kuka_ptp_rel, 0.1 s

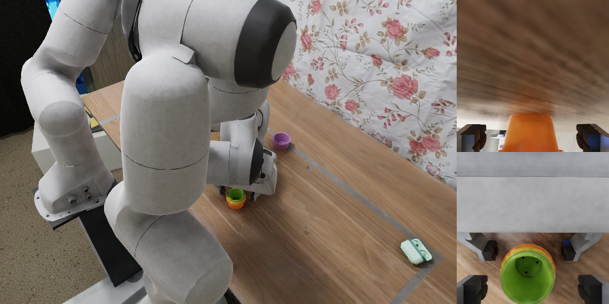R joints 4 9 19 -164 -25 172 56, 297 -84 56, 0 0 -100, 59 -81 0, 78. L joints -8 38 -20 -126 -44 123 19, 313 -68 20, -67 -48 -56, 58 -81 0, 77. Camera -117 -556 837, 45 55 -70, 78 -63 0

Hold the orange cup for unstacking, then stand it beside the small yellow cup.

R: PTP_REL {A1 0.18, A2 0.07, A3 -0.23, A4 -0.01, A5 -0.20, A6 0.09, A7 0.15}
L: PTP_REL {A1 -0.07, A2 0.09, A3 -0.07, A4 -0.02, A5 -0.11, A6 0.15, A7 0.02}
L: GRIP(78.0)
